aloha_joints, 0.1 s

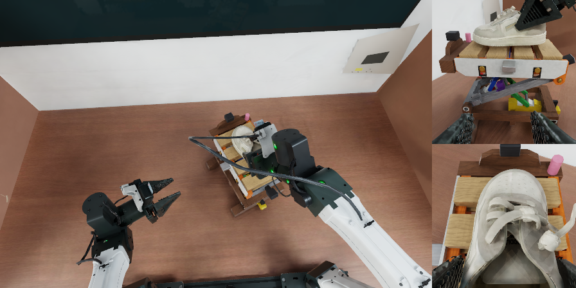R joints 25 74 67 -33 1 1, 353 -90 273, 70 30 -65, 39 -92 0, 63. L joints 17 66 21 30 79 14, 269 156 240, 47 -88 -4, -88 -47 0, 43. Camera 57 43 865, 48 -3 -88, -7 -100 -1
[0.290, 1.156, 0.367, 0.528, 1.371, 0.247, 0.47, 0.438, 1.298, 1.172, -0.580, 0.012, 0.021, 0.69]

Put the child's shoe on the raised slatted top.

[0.290, 1.156, 0.367, 0.528, 1.371, 0.247, 0.47, 0.440, 1.275, 1.175, -0.580, 0.017, 0.032, 0.24]
